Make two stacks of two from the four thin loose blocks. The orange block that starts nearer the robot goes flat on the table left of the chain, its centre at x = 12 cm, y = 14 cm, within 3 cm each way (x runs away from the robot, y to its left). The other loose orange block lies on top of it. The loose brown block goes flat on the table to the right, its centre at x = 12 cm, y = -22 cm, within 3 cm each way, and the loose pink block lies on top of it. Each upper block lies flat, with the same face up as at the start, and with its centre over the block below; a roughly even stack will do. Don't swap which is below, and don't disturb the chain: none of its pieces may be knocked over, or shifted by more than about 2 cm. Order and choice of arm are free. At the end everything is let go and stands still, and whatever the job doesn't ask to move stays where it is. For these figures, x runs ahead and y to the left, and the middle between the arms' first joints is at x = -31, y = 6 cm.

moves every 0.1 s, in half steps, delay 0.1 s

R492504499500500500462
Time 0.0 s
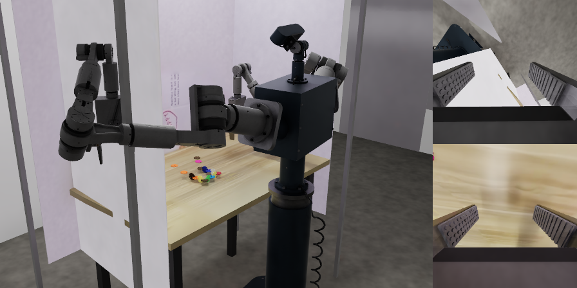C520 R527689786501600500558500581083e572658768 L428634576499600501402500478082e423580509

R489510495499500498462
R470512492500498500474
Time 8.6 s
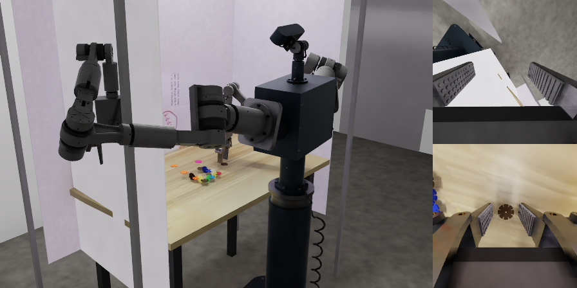C520 R506703759492600503545501589043e568666749 L428634576499600501402500478082e423580509

R422472519e441450521
R414484521500496500500
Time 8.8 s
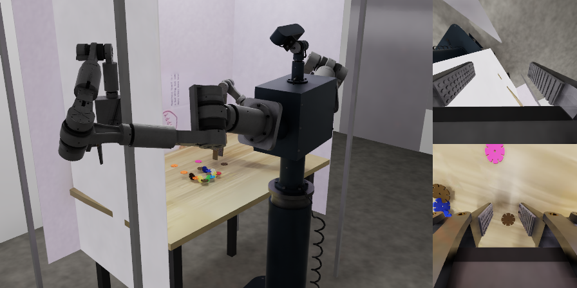C520 R498700761492600503545501589043e562661751 L428634576499600501402500478082e423580509

R413496523502494499500
R429508517
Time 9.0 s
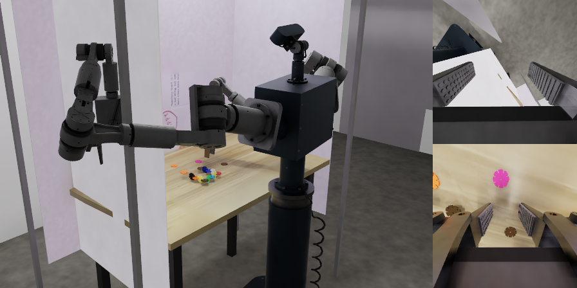C520 R489700763493600503543500590043e556656752 L428634576499600501402500478082e423580509

R442516512500498500500
R463520507
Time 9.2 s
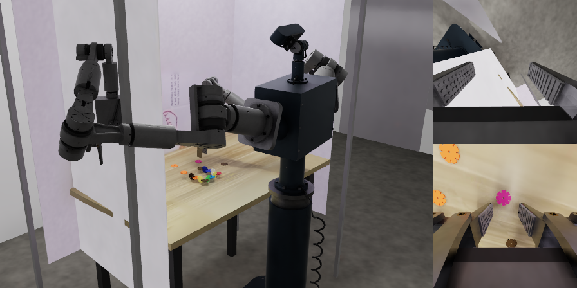C520 R482702765492600503542500591043e553652752 L428634576499600501402500478082e423580509

R482520503
R493514500
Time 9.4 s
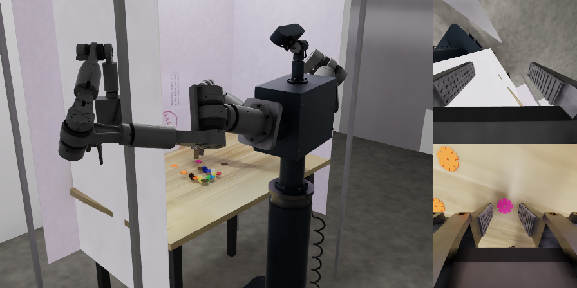C520 R480704766492600503542500591043e551651752 L428634576499600501402500478082e423580509

R499508498
hold
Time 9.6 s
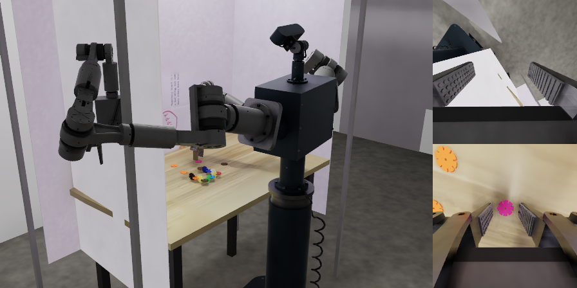C520 R480705766492600503542500591043e551651752 L428634576499600501402500478082e423580509

hold
hold
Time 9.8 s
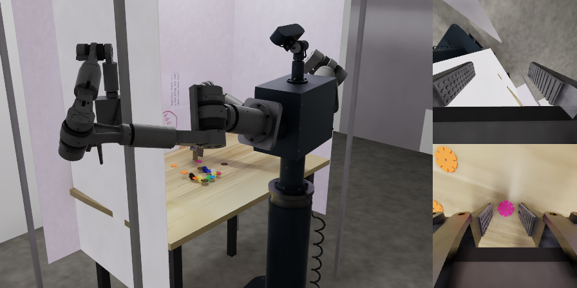C520 R480705766492600503542500591043e551651751 L428634576499600501402500478082e423580509

hold
R500510503
R500520503500502500500
R500518500
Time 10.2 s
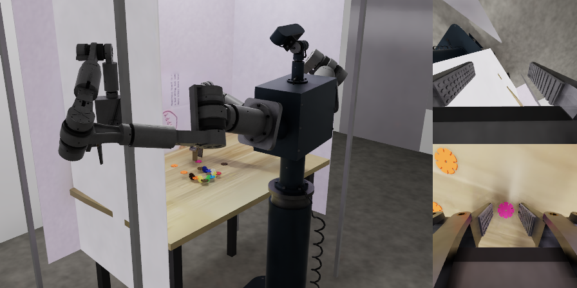C520 R479706766492600504542500591043e551652751 L428634576499600501402500478082e423580509

R500514500
R500510500
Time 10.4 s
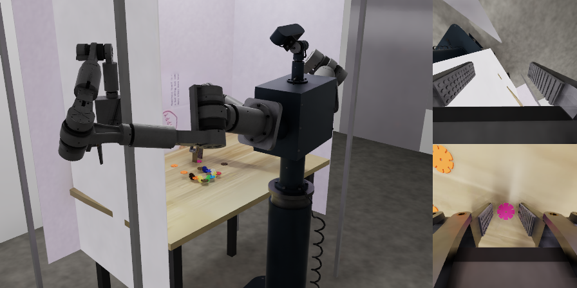C520 R479708766492600503543500590043e552652751 L428634576499600501402500478082e423580509

R500508500
R500504500
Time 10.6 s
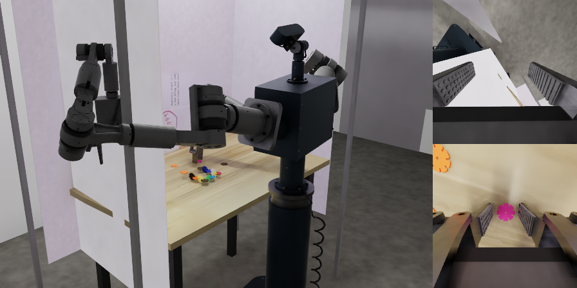C520 R479708766492600503543500590043e552652751 L428634576499600501402500478082e423580509

hold
hold
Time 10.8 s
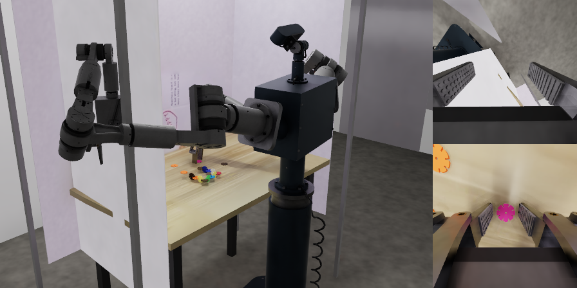C520 R479708766492600503543500590043e552652751 L428634576499600501402500478082e423580509

hold
R502500499500500500495
R502500499500500500495
R500500500500500500495
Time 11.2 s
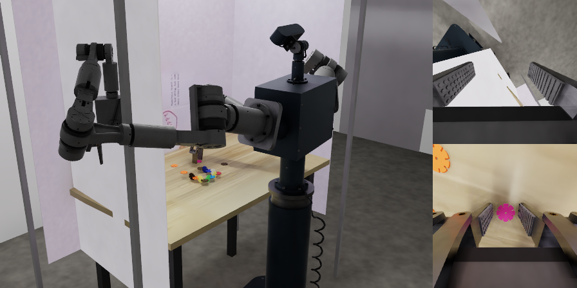C520 R479708766492600504543500590039e552652751 L428634576499600501402500478082e423580509

R500500500500500500495
R500500500500500500495
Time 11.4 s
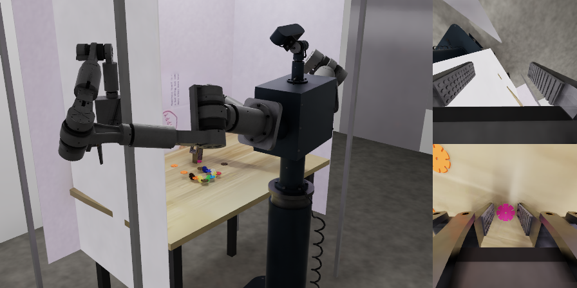C520 R479708766492600504543500590038e552652751 L428634576499600501402500478082e423580509

R500500500500500500495
R500502500500500500495
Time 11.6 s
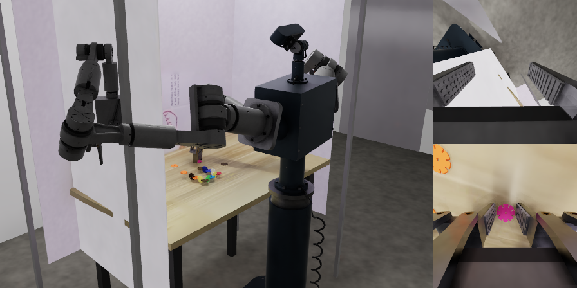C520 R479708766492600504543500590034e552652751 L428634576499600501402500478082e423580509

R500500500500500500495
R502500499500500500495
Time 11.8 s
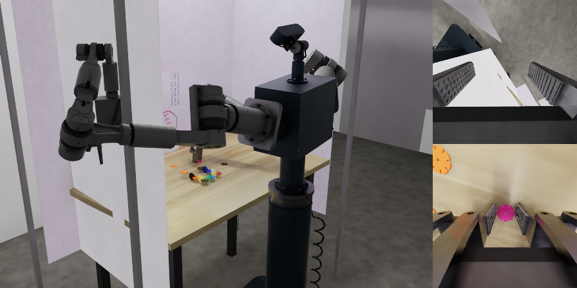C520 R479708766492600504543500590030e552652751 L428634576499600501402500478082e423580509

R502502499500500500495
R500502500500500500495
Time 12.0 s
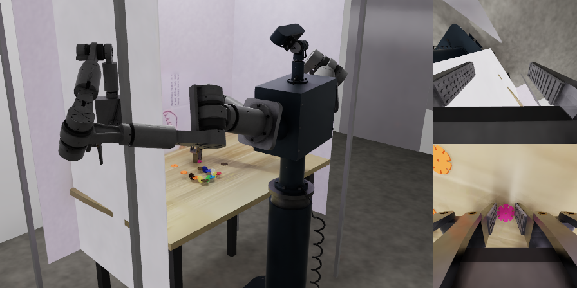C520 R479708766491600504543500590030e552652751 L428634576499600501402500478082e423580509

R500500500500500500495
R502500499500500500507
